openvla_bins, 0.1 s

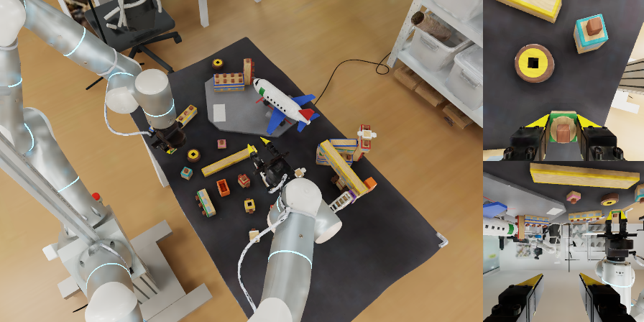R 48 -57 1263, -56 -72 41, -83 49 -28, 45. L -268 -51 1442, 0 50 87, -66 66 -38, 31. Camera 1260, 0 -50 -87

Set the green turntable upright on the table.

128 128 128 128 128 128 139 128 131 132 128 129 128 1
